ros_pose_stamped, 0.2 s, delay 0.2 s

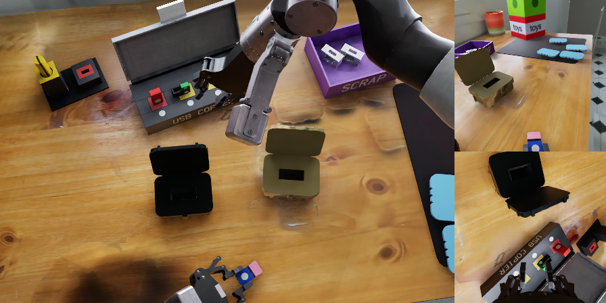R 487 19 117, -4 49 -87, 23 85 47, 27. L 213 -8 26, 46 -79 -41, -87 -49 -4, 20. Camera 125 14 812, 36 -2 -93, -5 -100 0
right_pose: {position: {x: 0.4869, y: 0.0189, z: 0.1168}, orientation: {x: -0.110, y: -0.961, z: -0.248, w: 0.048}}
right_gripper: {position: 0.0274}
left_pose: {position: {x: 0.2130, y: -0.0075, z: 0.0258}, orientation: {x: 0.719, y: -0.433, z: 0.477, w: 0.261}}
left_gripper: {position: 0.0204}

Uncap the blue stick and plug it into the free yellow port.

right_pose: {position: {x: 0.4735, y: -0.0009, z: 0.1291}, orientation: {x: -0.215, y: -0.919, z: -0.302, w: 0.132}}
right_gripper: {position: 0.0283}
left_pose: {position: {x: 0.2479, y: -0.0067, z: 0.0549}, orientation: {x: 0.642, y: -0.524, z: 0.526, w: 0.192}}
left_gripper: {position: 0.0000}
